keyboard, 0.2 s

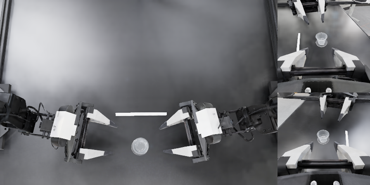R 73 721 80, -91 37 -17, -18 0 98, 54. L -71 724 80, 92 37 -14, -15 0 -99, 63. Camera 781, 0 96 27, 100 0 0

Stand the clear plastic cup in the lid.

R> d1 f1 w1
